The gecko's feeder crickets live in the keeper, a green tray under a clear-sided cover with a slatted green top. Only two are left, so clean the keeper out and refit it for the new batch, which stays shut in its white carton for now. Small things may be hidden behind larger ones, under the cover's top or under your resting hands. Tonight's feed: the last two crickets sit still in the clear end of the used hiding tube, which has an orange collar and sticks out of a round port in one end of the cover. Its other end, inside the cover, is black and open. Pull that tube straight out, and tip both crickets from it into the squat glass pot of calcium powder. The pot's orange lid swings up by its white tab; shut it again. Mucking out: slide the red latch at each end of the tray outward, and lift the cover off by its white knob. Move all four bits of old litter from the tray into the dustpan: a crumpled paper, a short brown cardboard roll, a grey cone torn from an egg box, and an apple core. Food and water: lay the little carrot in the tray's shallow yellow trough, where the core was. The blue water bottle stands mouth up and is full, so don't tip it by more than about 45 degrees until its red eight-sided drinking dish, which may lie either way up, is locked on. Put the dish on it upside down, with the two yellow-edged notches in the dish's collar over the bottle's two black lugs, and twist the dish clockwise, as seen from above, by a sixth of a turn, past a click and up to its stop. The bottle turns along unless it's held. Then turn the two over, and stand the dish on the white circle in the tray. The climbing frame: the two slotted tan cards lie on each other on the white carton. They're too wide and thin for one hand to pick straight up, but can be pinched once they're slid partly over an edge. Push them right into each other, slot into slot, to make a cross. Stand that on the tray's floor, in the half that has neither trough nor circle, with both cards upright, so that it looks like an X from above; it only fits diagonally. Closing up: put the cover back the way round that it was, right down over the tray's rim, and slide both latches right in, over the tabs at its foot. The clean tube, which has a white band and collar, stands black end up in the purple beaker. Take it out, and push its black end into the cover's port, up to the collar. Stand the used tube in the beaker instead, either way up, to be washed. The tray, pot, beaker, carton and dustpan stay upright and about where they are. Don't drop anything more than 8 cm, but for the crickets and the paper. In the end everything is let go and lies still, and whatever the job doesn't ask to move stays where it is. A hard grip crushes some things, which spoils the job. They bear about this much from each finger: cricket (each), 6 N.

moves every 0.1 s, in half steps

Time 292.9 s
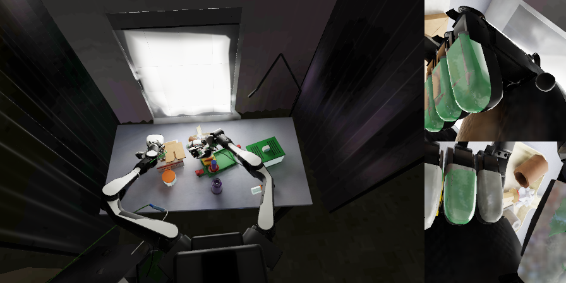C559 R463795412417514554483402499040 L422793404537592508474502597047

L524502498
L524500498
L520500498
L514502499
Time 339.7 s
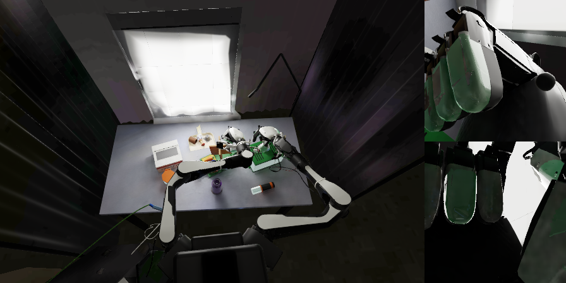C559 R556765401410543495506500400040 L518775404486598513499486599006

R521514508505492484500 L521518486501518508497
R521516508505490482500 L519516487503518510497
R523518508505490482500 L519516489503520512497
R519516508503490486500 L519516489503518510497
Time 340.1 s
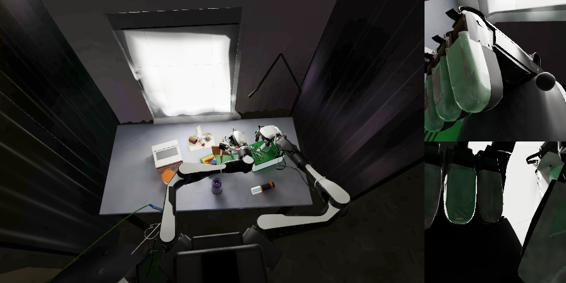C559 R561768403417555491512502401040 L521778402480597517512485598006

R519514508503490486500 L517516489501516508497
R521516508503490486500 L513514489501516510497
R521518508503490484500 L511514491503516510497
R518516505503492486500 L511512493503514508497
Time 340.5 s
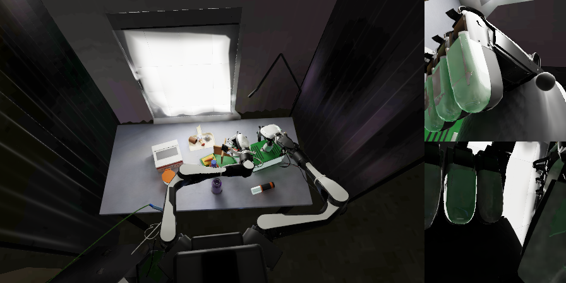C559 R565770404425565487519503402040 L524781401476595522523484596006

R516516505503492488500 L508512495502512506497
R514514503501492490500 L506510496502510504497
R514514503501494492500 L504508496502508504497
R512512503501494490500 L502508496502506504497
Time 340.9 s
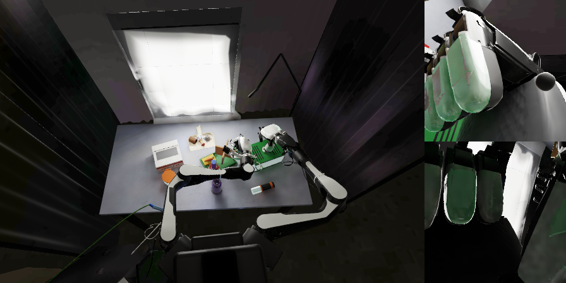C559 R568773405430570485524503403040 L525783400475594524529484594006

R510510503501494492500 L500508498502504504497
R508510503501494492500 L500506500500504504497
R508508503500496494500 L500504500
R506508500500496494500 L502504500
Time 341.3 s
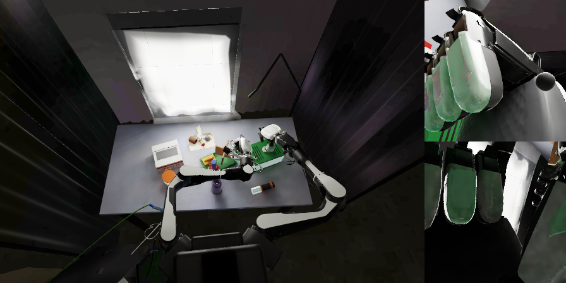C559 R570774406435575483528503404040 L526784399474593524532484594006

R506508500500496494500 L500504500502502502497
R506508500500496494500 L500504500
R506506502498496496500 L500506500
R506506502498496496500 L500506498
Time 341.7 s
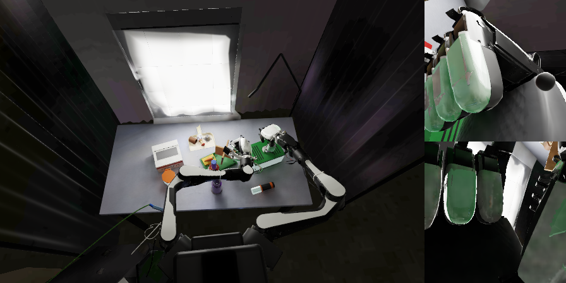C559 R572776406439577482530502405040 L525784399473593525532484593006

R508506503500496494500 L502504500
R508506503500496494500
R506508502500496494500 L502504500
R506508502500496494500 L502504500
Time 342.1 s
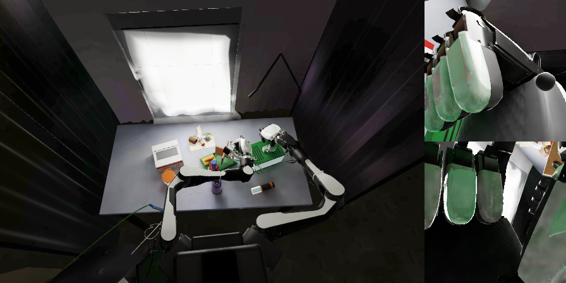C559 R573777407443580481533501406040 L525785399473593525532484593006

R506508500500496494500 L502504500
R506506500500496494500 L502504500
R504504500 L502502500500502500497
hold
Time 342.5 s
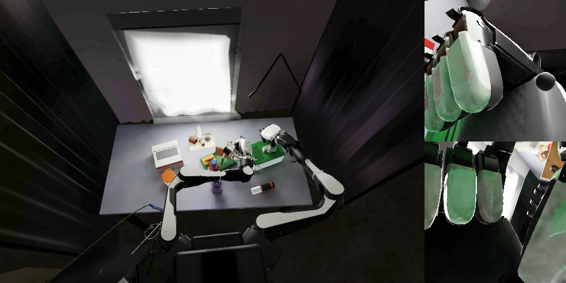C559 R574777407446582481534501406040 L526786399474593525533484593006

hold
hold
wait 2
L496504504496500498497
L491508509490498495497
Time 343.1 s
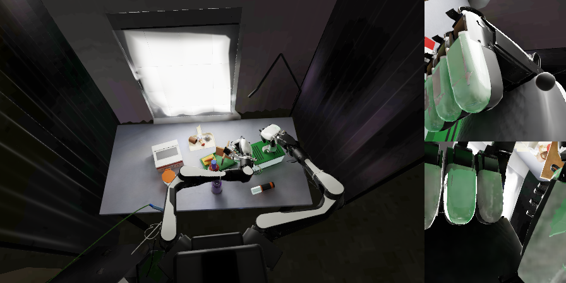C559 R574778407446582480535500406040 L526787399474594524534485593006

L489510511488498495497
L487506515490498495497
L489512513494498496497
L493516508
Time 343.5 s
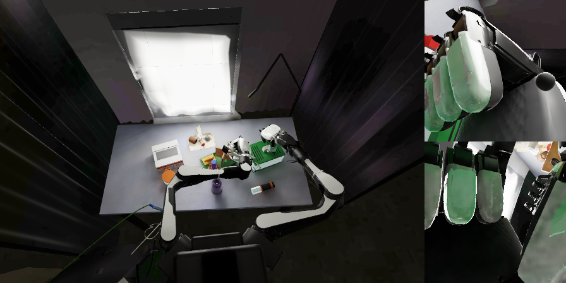C559 R574778407446582480535500406040 L525789400477596518533490594006

L496514504
L498516502
L498516502
L500514500
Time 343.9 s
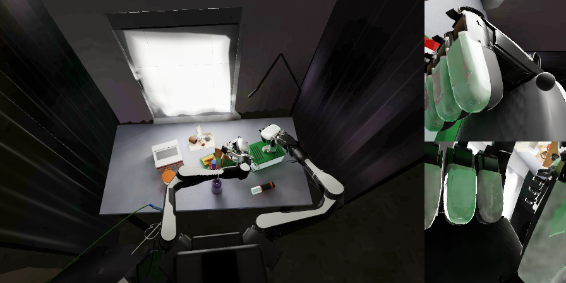C559 R574778407446582480535500406040 L524792401477596518532490594006

L500516498
L502516498
L500516500
L500512500
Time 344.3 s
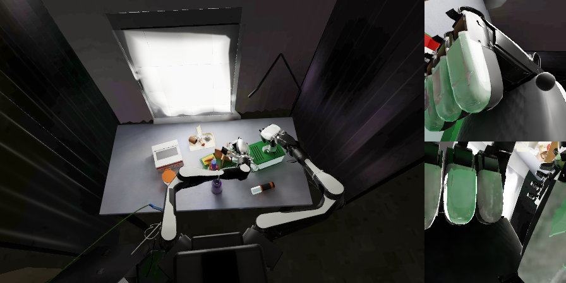C559 R574778407446582480535500406040 L524794401478596518532490594006

L500506500
hold
hold
R500512502492498505500 L502502498498500498527
R502524502483498511500 L500502500498500498527
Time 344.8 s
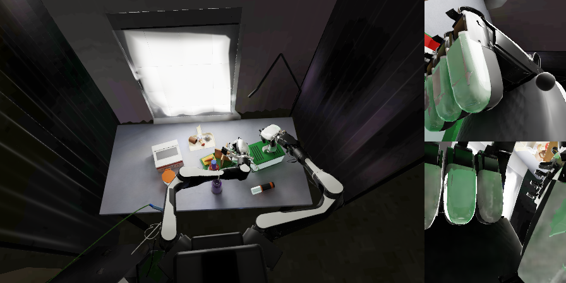C559 R574779407444579477535498406040 L524794401478596518532490594012

R504528504483500511500 L500502500500500500520
R504528504490500505500 L506492496500500500513
R500530502 L513482491500500500508
R498530498 L519474489500500500506
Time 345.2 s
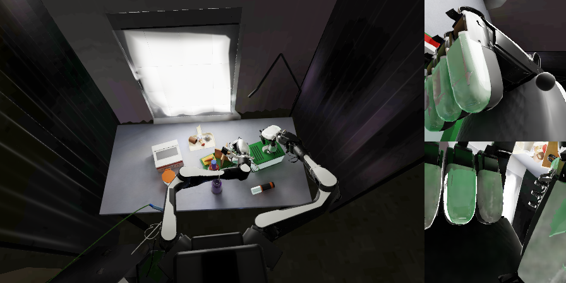C559 R575783408441576473536494407041 L525793401477596518532490594023

R498530496494502502500 L523472490500500500505
R498520494496502502460 L515470489500498496505
R500510498498500500460 L503470488499496492500
R498502498498500500469 L493468489499494492500
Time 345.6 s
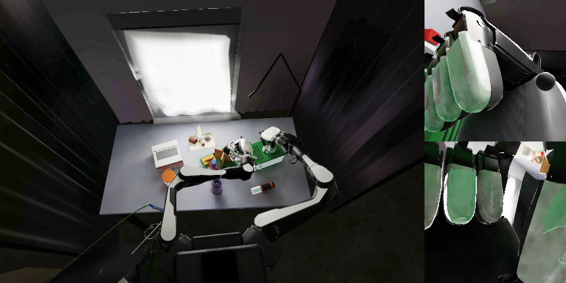C559 R575786408441575472535493407021 L528788398479596517531490595025

R500500500500500500482 L490474497500494494500
R500500500500500500482 L480480500500492494500
R500500498500500500482 L472484496497492490500
L466484493497490490500
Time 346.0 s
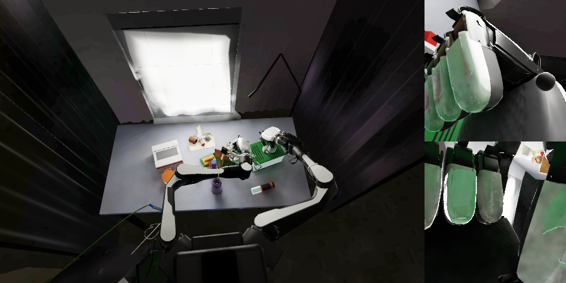C559 R575786408441575472535493407021 L525785397484598515526490596025

L462480497499490490500
L468484500499492492500
L468490498497492490508
L466492495497490488508
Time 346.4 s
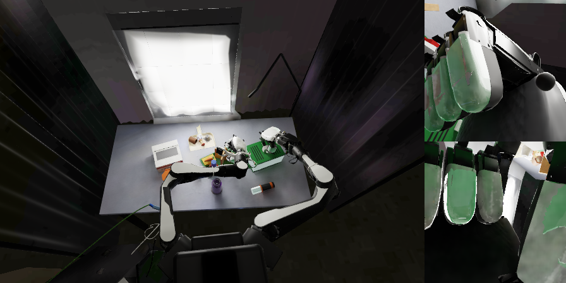C559 R575786408441575472535493407021 L520783395490599513520489597026

L462494495497488488507
L458492497499488488506
L460494497499490490505
L460498495497490490509
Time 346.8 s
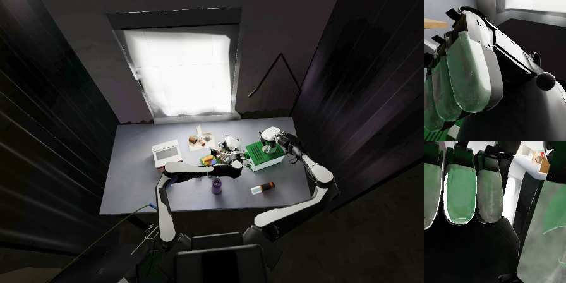C559 R575786407441575472535493407021 L515782394497599511513490599029

L462502493497488488508
L460502493497488488507
L458504493497488488506
L462504493497490490505
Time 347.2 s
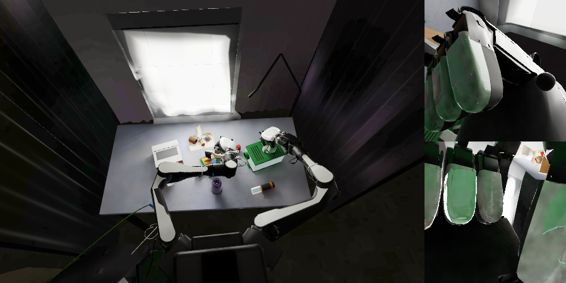C559 R575786407441575472535493407021 L510783392506599509505491599033

L462506495497490490509
L462510493497488490508
L461512491495488488507
L461512491495488488506
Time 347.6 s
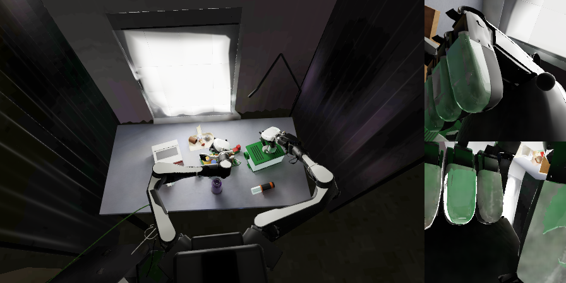C559 R575786407441575472535493407021 L505784391513599508498492600036

L464508493497490490505
L464510493499490490509
L465512491497490490509
L463514489495490490508
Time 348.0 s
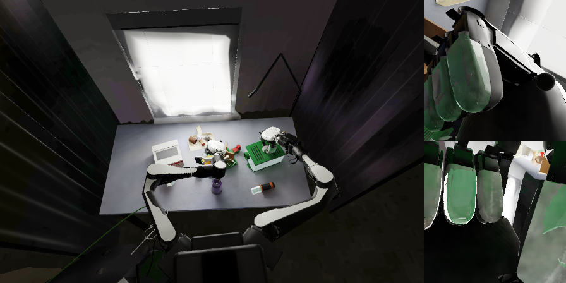C559 R575786407441575472535493407021 L500786389521597507490495599040

L461514491497488488506
L465512491497490490505
L465512491497490492505
L467512491497490490505
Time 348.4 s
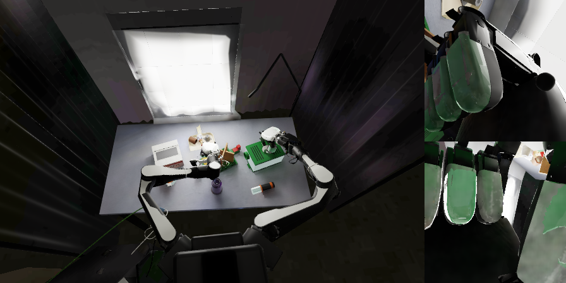C559 R575786407441575472535493407021 L496788388528596507484498599042

L465514489497490488505
L463516489495490488500
L461514491495490490500
L461512491497488490500
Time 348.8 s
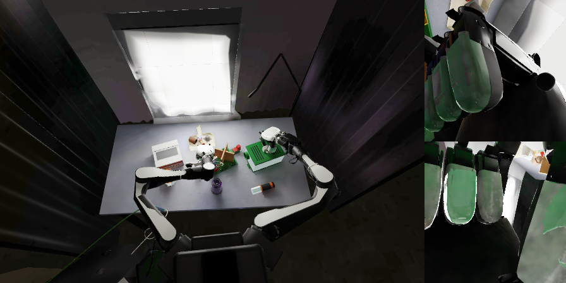C559 R575786407441575472535493407021 L490791386537593507477502597042

L463512491497488490500
L465512491497490492500
L467510491497492492500
L471508492499492492500
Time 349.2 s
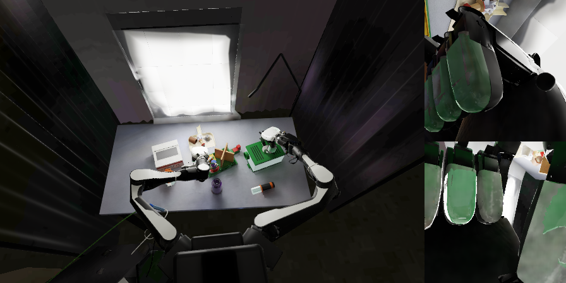C559 R575786407441575472535493407021 L486793385542590507472505596042

L473508492499492492500
L477508492498494496500
L480506494498496496500
L482504495498496496500
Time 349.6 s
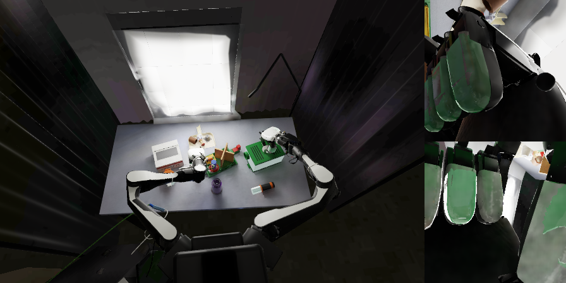C559 R575786407441575472535493407021 L482795383546588508469507595042

L482504495498496496500
L482504495498496496500
L482504495498496496500
L484502495498496496500
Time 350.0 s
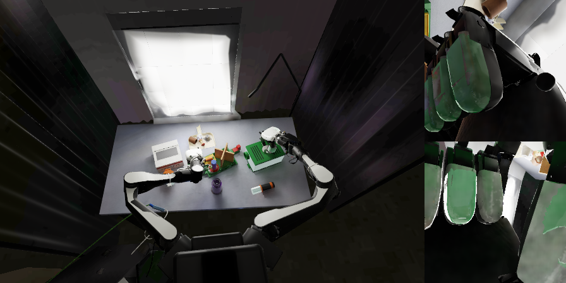C559 R575786407441575472535493407021 L480795383548587509467509594042

L484502495498496496500
L486502495498496496500
L486504495
L486504495498496496500
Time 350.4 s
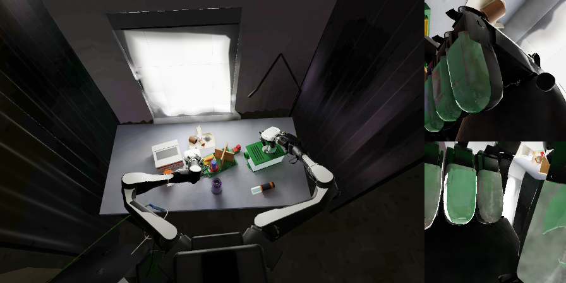C559 R575786407441575472535493407021 L478796382551586510465510593042

L486502495498496496500
L486502495498496496500
L486502495
L487504493498496496500
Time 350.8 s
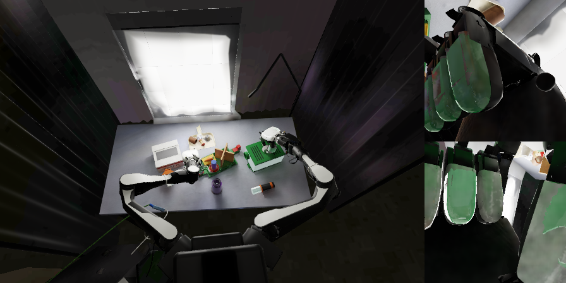C559 R575786407441575472535493407021 L477796382553584510463512592042

L488502495
L490502495
L494500498
hold
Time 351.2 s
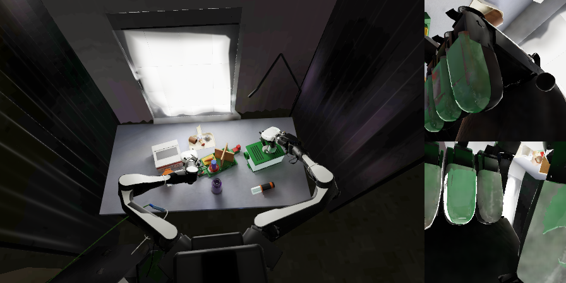C559 R575786407441575472535493407021 L475797381553584510462512592042

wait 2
R498488500
R496476500
R496468502
R496464506504498502490
